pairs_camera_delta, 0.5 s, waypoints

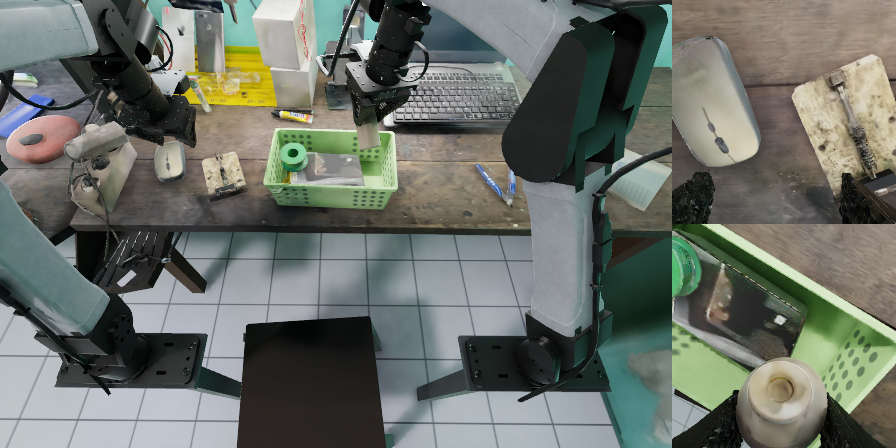R 56 -188 574, -19 47 86, 90 -27 35, 38. L -308 -162 626, -2 33 94, 100 8 -1, 62. Camera 551, 0 -52 -86

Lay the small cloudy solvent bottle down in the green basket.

R: position x=+12 y=+12 z=-11 rotation rx=-0.2 ry=+12.5 rz=+6.6 grip=-38 | L: position x=-34 y=-14 z=+5 rotation rx=+5.8 ry=-6.5 rz=-10.9 grip=-1
